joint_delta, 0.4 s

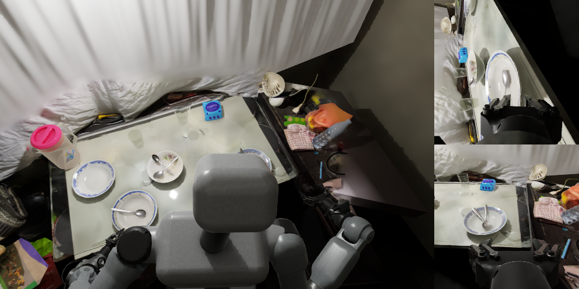R joints 84 -74 -85 117 3 -29 -79, 298 -455 227, 76 29 -58, 37 -93 2, 89. L joints 137 -55 -57 -100 68 -23 -25, 149 429 56, 77 -28 -58, -54 20 -82, 29. Camera -142 9 1372, 51 -3 -86, -2 -100 3

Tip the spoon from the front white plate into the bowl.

L466507522507497508522501
